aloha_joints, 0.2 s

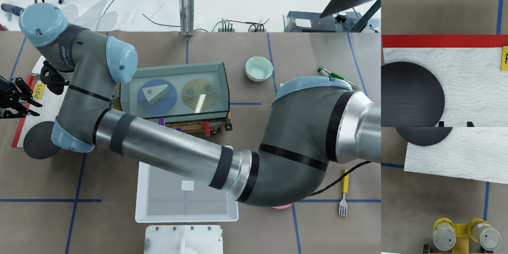R joints 28 -2 48 -91 108 -25, 483 221 225, 0 -1 -100, 100 8 0, 54. L joints -63 -94 -104 -110 -138 -133, 488 482 184, -1 -21 -98, 100 -4 0, 31. Camera 177 -26 811, 35 -1 -94, -2 -100 0
[-1.105, -1.635, -1.816, -1.913, -2.416, -2.330, 0.35, 0.489, -0.043, 0.843, -1.590, 1.885, -0.439, 0.61]

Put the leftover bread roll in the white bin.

[-1.105, -1.635, -1.816, -1.913, -2.416, -2.330, 0.34, 0.595, -0.071, 1.113, -1.858, 1.958, -0.519, 0.62]
